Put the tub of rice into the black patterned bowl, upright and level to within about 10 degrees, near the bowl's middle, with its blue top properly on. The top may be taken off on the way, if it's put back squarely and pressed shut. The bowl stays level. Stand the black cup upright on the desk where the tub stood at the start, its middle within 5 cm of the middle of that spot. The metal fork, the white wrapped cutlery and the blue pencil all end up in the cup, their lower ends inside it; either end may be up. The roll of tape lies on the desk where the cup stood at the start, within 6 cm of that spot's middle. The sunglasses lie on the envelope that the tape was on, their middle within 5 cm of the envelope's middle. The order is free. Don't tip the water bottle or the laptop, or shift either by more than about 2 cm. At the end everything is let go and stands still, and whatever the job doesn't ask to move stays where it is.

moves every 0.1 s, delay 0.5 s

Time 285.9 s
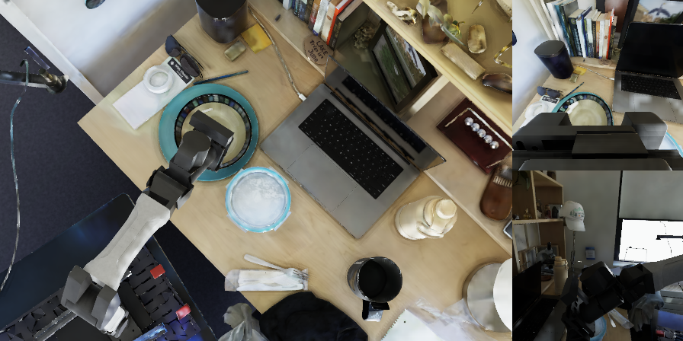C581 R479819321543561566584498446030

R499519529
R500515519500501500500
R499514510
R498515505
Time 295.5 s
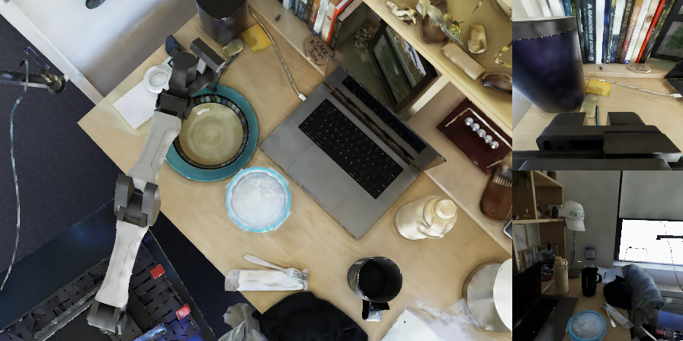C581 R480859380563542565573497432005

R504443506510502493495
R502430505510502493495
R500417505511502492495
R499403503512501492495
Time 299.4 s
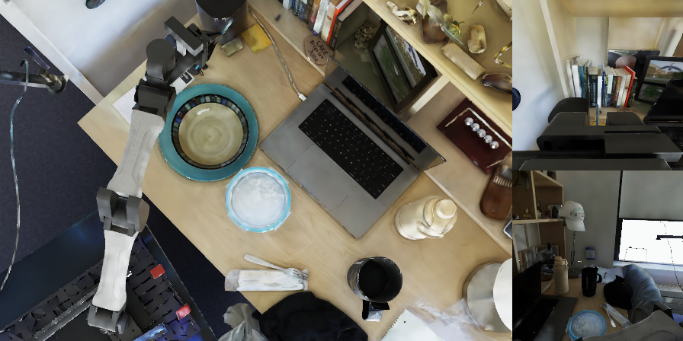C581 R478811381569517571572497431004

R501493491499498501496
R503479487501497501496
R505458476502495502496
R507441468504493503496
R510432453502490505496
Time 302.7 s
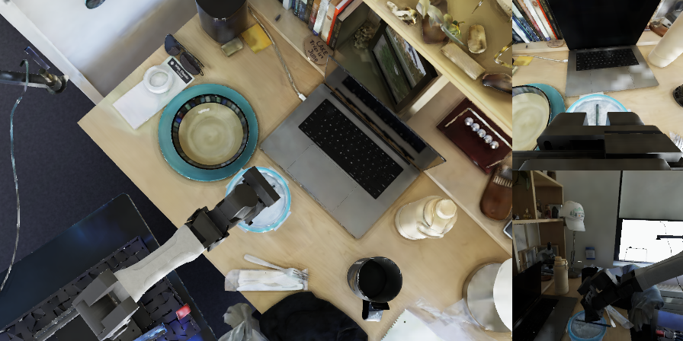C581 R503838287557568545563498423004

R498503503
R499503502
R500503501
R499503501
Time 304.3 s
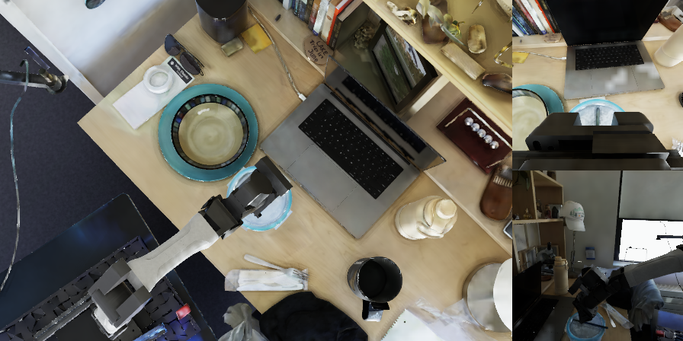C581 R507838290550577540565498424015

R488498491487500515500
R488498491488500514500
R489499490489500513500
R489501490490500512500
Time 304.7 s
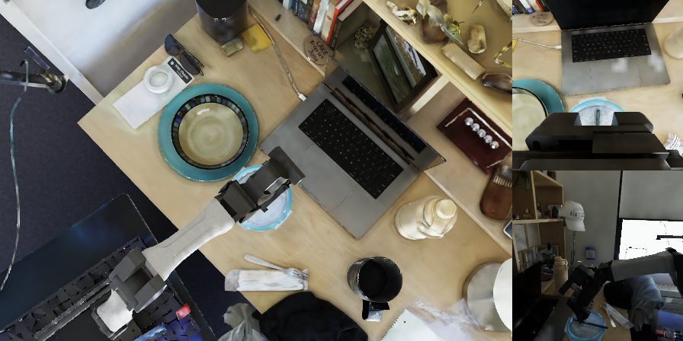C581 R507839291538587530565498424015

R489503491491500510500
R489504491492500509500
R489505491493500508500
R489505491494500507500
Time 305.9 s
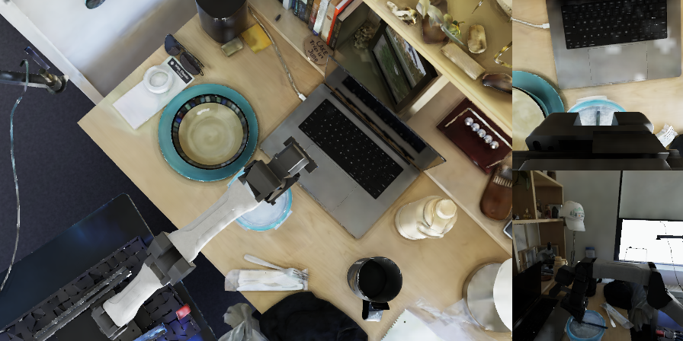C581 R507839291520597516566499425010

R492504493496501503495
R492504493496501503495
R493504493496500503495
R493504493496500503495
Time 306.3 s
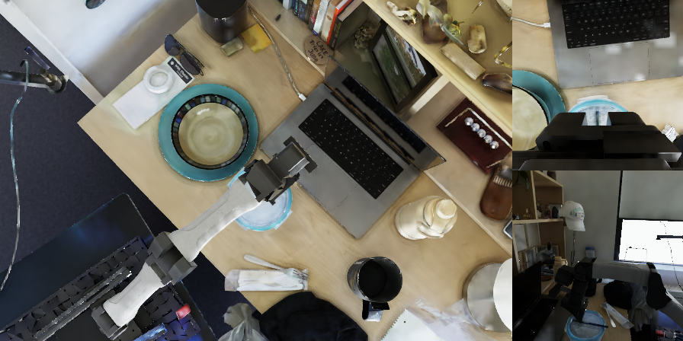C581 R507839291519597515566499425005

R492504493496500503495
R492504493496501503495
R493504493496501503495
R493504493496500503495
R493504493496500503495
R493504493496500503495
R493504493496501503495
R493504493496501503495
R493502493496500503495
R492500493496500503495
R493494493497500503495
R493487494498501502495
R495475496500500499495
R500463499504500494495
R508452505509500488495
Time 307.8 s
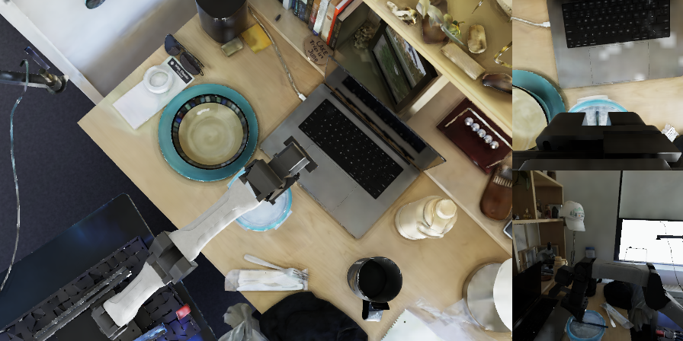C581 R507839291519597515566499425005

R512443508513501484495
R518431509516502480495
R523420508519502476495
R533409504522504471495
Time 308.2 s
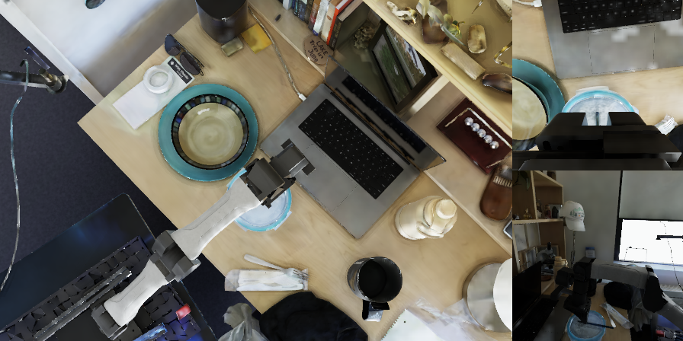C581 R502839287511599508566499425005

R541402500524506468495
R546407496524507467495
R548415494522508468495
R549420492521508468495
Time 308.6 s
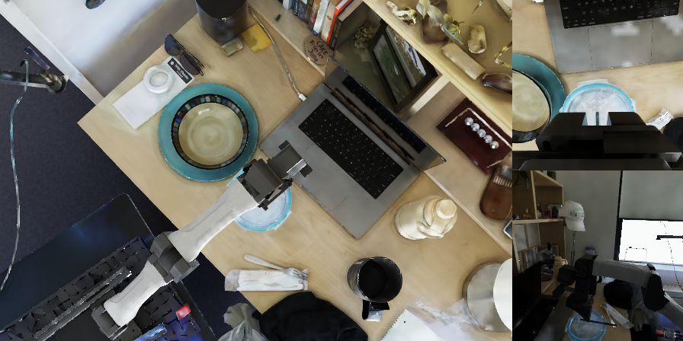C581 R501834286511599508566499425005

R550422492520507468495
R551421490519507468495
R552418488519508467495
R551416488519507466495
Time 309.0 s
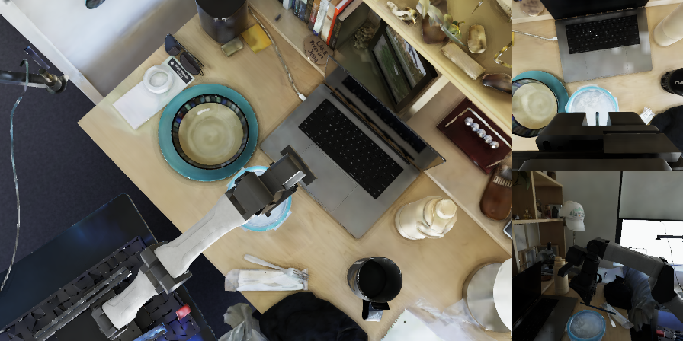C581 R506818282526595519562498421005

R549416488518507465495
R547415486518507464495
R547415484518507462495
R557412478519508458495
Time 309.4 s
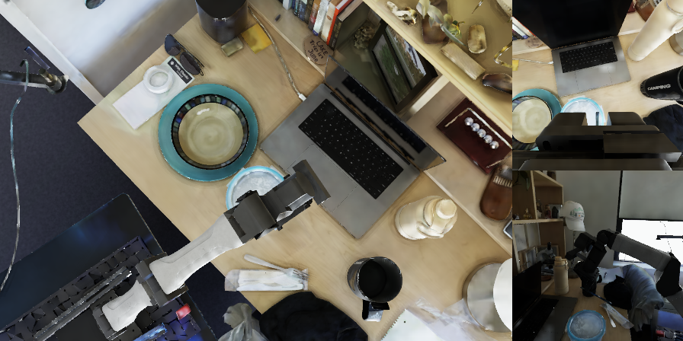C581 R517809277541588524554498416005

R568408472520509453495
R579407465520511450495
R583406461519511449495
R583407460516511449495
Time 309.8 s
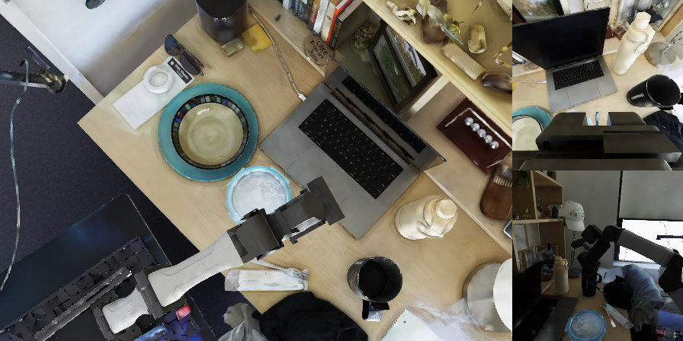C581 R528802271555579527547497412005

R580408461514510449495
R571417468512508454495
R562432472510507460495
R544441481508505468495
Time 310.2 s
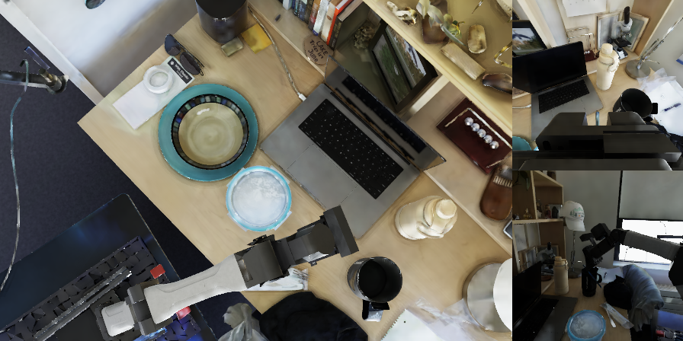C581 R545798259574562525535497406005

R531436488507503471495
R517426494506501473495
R509418498506501473495
R504420498505500475495
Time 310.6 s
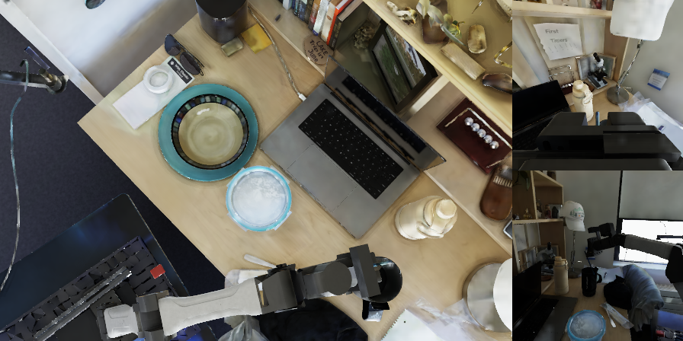C581 R567789246592534519521497402005

R502426498505500478495
R501432498505500479495
R500435497504500480495
R500447497504500481495
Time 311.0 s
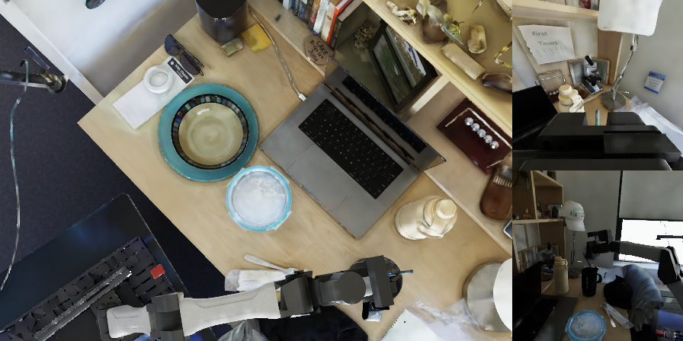C581 R577793242595528516518497402005

R498459497504500483495
R496473497504500484495
R495480497503500485495
R497479497504500484495
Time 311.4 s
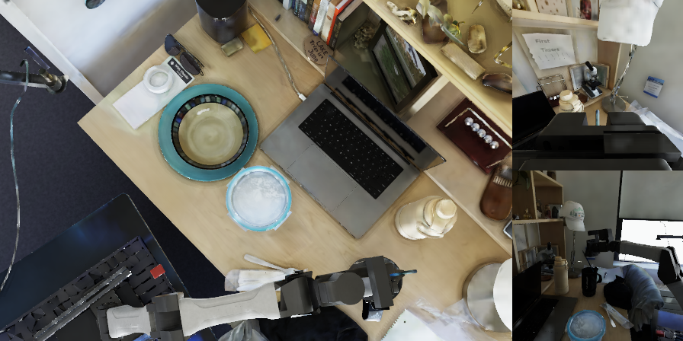C581 R578790242596523516518497402005

R499475498504500483495
R502473499504500483495
R504473499504500484495
R501476499503500487495
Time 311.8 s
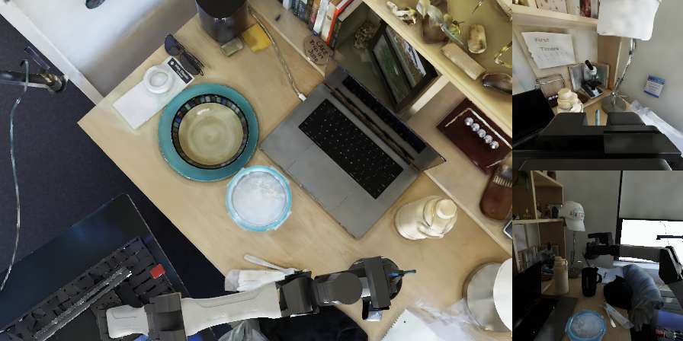C581 R578796242596523516517497402005

R497485499503500490495
R494492498502500493495
R493493498502500494495
R497483498502500491495
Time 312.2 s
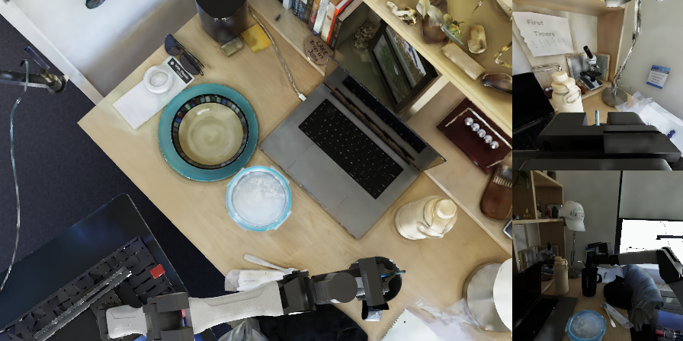C581 R577810242595525516517497402005

R497488498502500493495
R497488498501500494495
R497489498501500496495
R497490498501500497514
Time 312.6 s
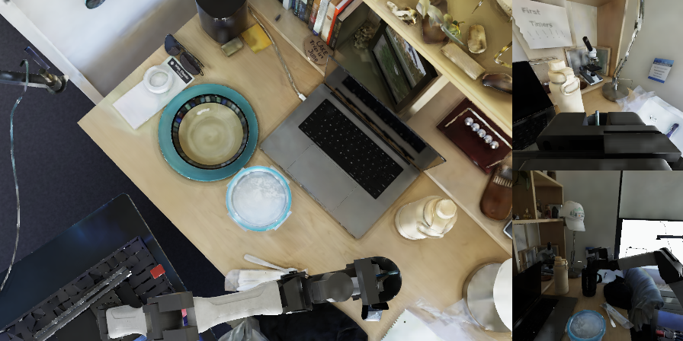C581 R576817241595527516517498402005

R497490498501500497510
R497490498501500497509
R496490499501500497495
R496490499
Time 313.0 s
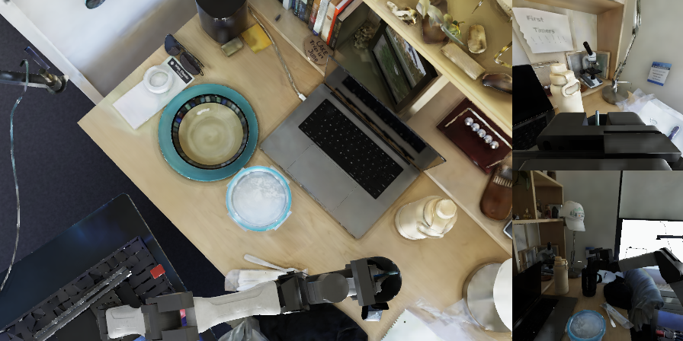C581 R576816241596522516517498401005

R497490499
R498491499
R499491499
R500491499
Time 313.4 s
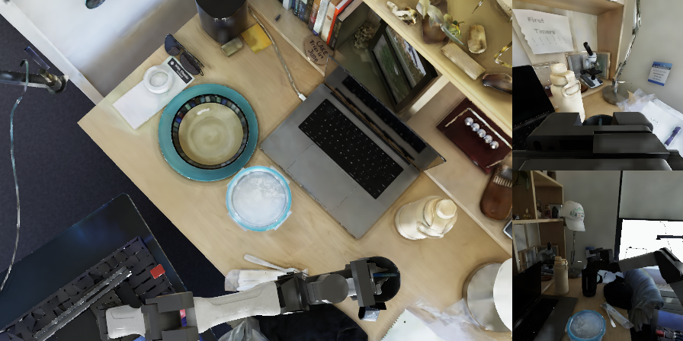C581 R576816241596522517518499402014

R501491500
R501491499
R501492500
R501492500
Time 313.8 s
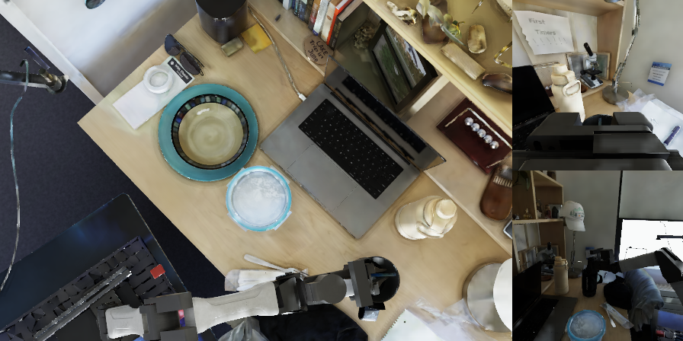C581 R575816241596522517518499402014

R501492499
R501492500
R501492500
R501492500
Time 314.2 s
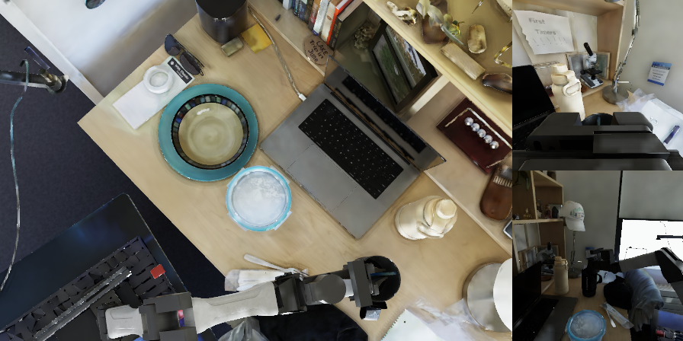C581 R574816241596522517518499402014

R501492500
R501493500
R501494500
R501496500
R501497500
R501497500
R501497500
R501497500
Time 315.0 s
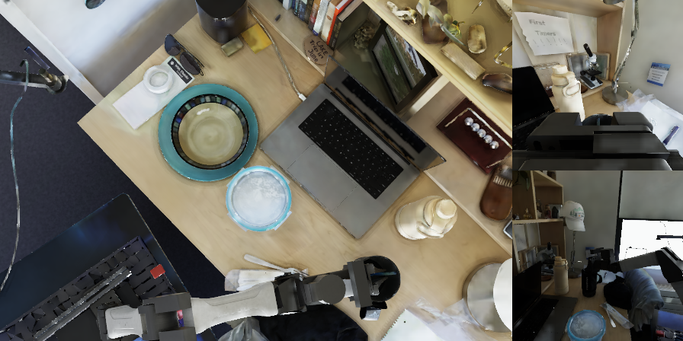C581 R574815241596521517517499402014

R501498500
R501498500
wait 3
R500493500
R499486500
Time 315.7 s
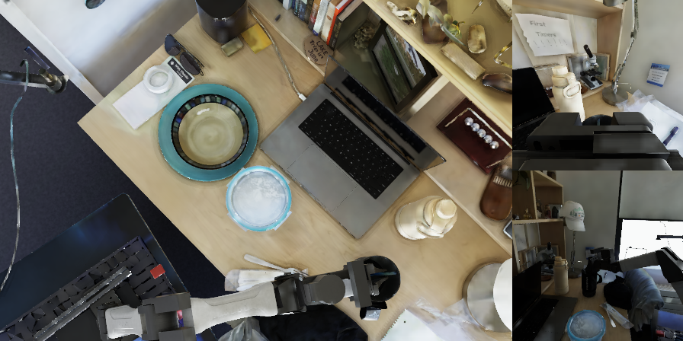C581 R574815241596520517517499401014

R498468500
R496451499
R488445501502500502500
R479448503503501504500
R462475509508502511506
R450502515513503517506
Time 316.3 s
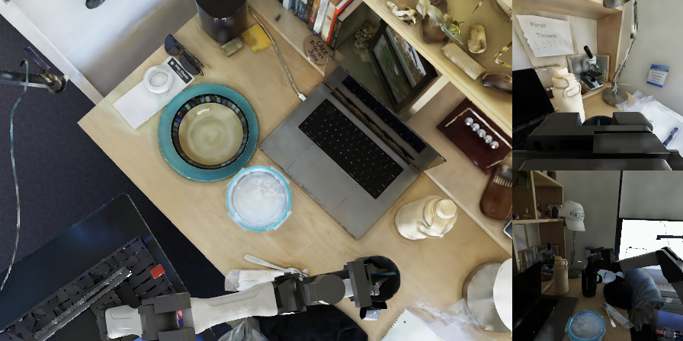C581 R575814241597520517517499401014

R435529522519504524510
R425547530523505528506
R419552534526505530510
R417548533527506530506
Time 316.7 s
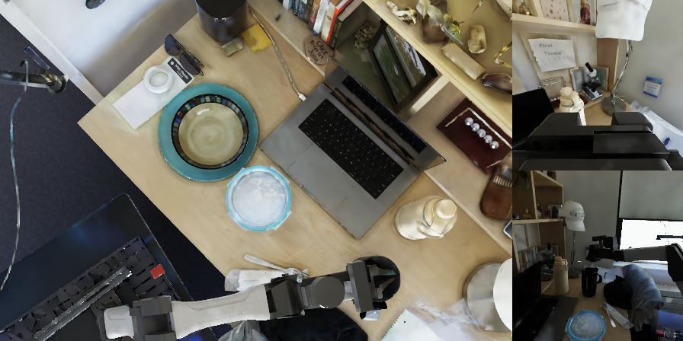C581 R572793241597515516516500401015

R418542530528508528510
R419538528529509527506
R423540529529510524510
R428544529529511521505
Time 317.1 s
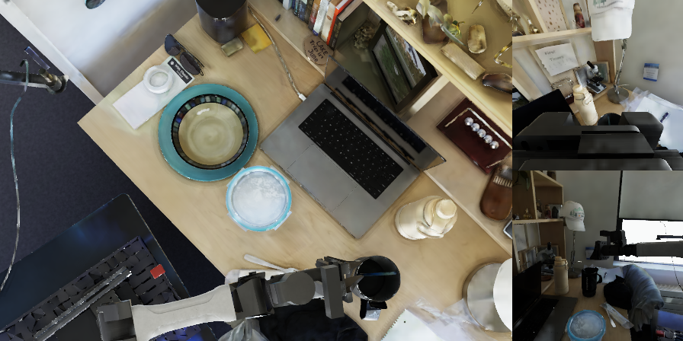C581 R552791245595526516511520403027

R437547528528512518505
R445546527527513514500
R455541526527514508500
R461536525527515504500
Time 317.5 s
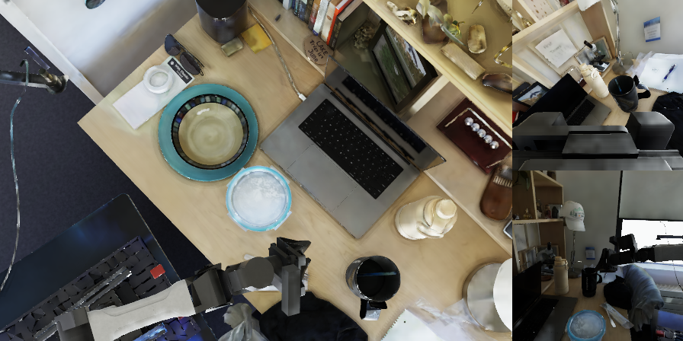C581 R527797254589541521499547412038

R466533525528517500500
R469532526529519497500
R470532526530521495500
R472532525531522493500
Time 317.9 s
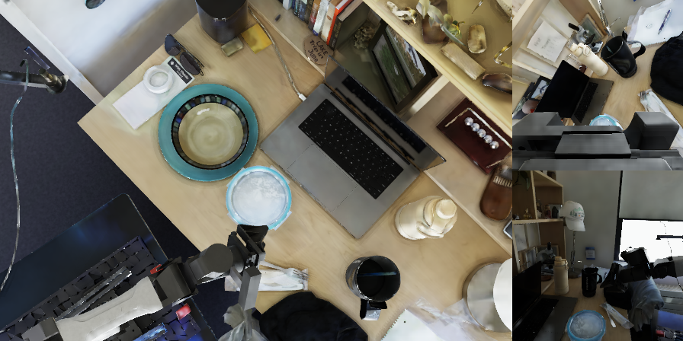C581 R504810263584548525483566427043

R476528521530523493500
R479526518530523493500
R485517511527521493500
R489510507524518493500
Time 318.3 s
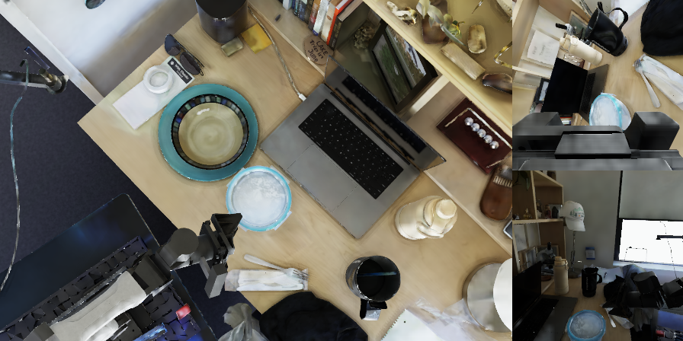C581 R489823271586544526475581447043

R495504501518515494500
R497503499513511496500
R498504496508508498500
R498507496504505499500
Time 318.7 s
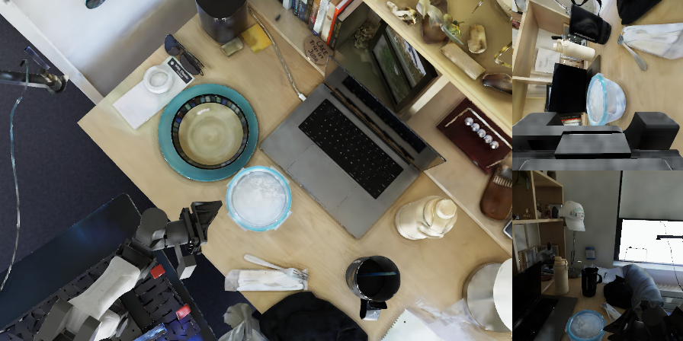C581 R478835281591535521472591470043

R498509497
R497512497
R497514498497500501500
R496515498496500502500
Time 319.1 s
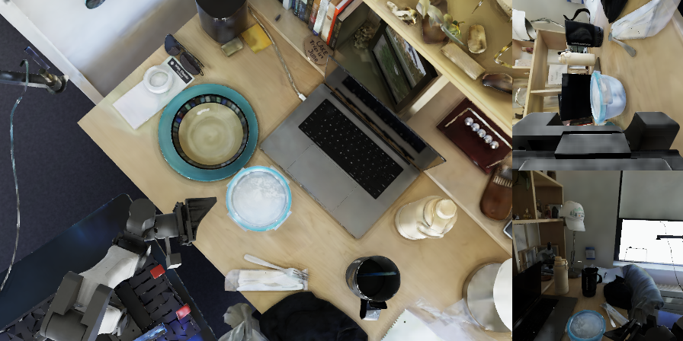C581 R476835283595526515476596490043

R496514498496500502500
R497509498497500501500
R499506498
R500505498
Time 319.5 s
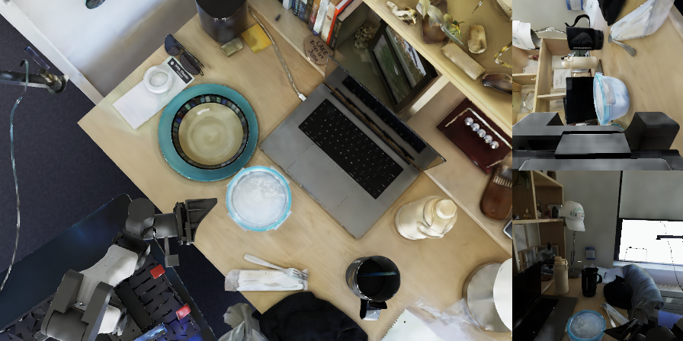C581 R476833282596523513477597496043

R500503499
hold
hold
hold
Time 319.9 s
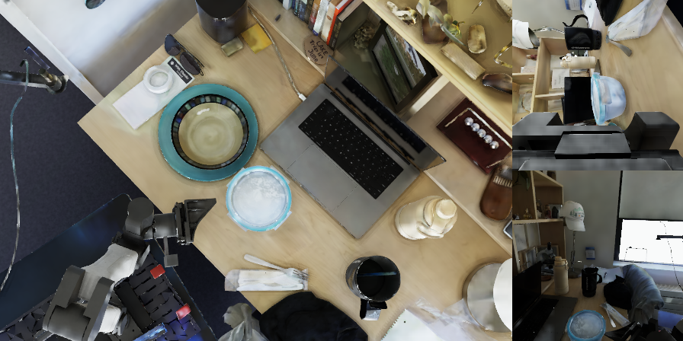C581 R475836282596524513476597495043

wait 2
R503502500
R505504501
R512507502
R517506504
R522502506503499499500
R522497510505497499500
R518490514506496498500
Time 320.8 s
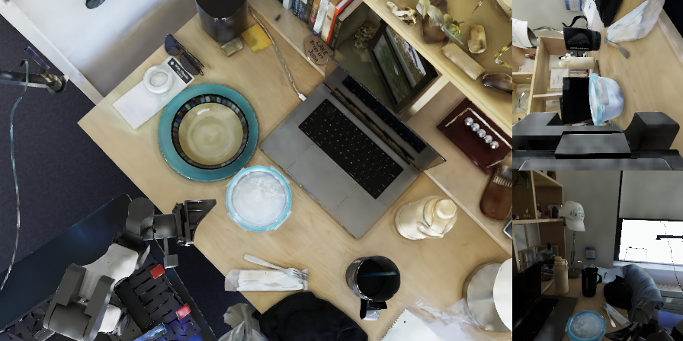C581 R475838282596525512476597492043

R516487516507496497500
R512486515507497497500
R510486513506498497500
R508486511505498498460
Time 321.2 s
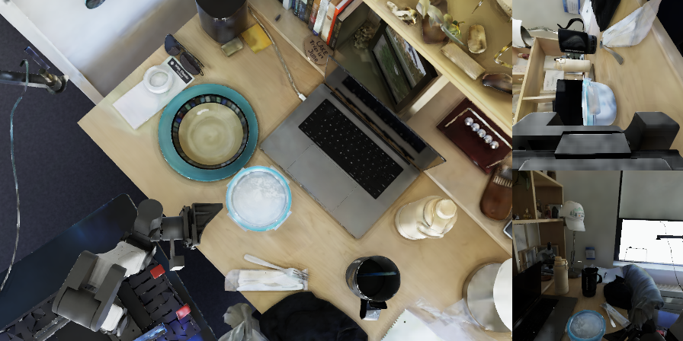C581 R480844280596528509474596488043

R507486510505498498460
R506488508504498498470
R505489508504498498491
R504490507504499498500
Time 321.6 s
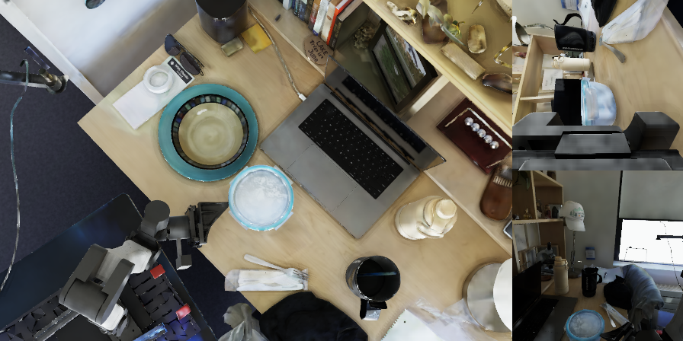C581 R482845281596528511474596489043

R503491506504499499500
R502493504503500499500
R503492504503500500500
R503490503502500501500
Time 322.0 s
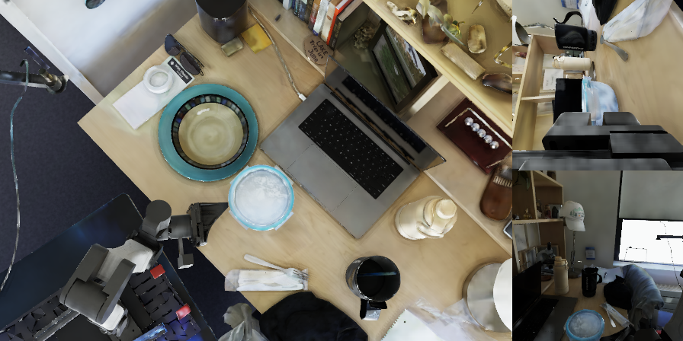C581 R483844282596527512474596490000

R506485502502501504500
R508480500501501507500
R511475500502502509500
R513472500503502511500
